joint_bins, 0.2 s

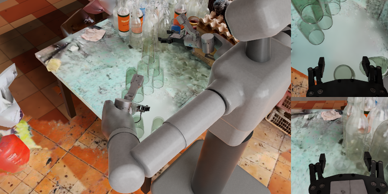R joints 1 8 -1 -100 8 27 7, 569 -222 195, 95 14 -28, 14 -99 -2, 70. L joints -62 88 92 -122 -54 17 -24, 334 189 179, 34 -63 -70, -88 -47 -1, 69. Camera -251 725 1176, 46 -45 -76, -69 -72 2

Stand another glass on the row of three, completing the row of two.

128 128 128 128 128 128 128 255 132 131 131 130 130 120 128 255
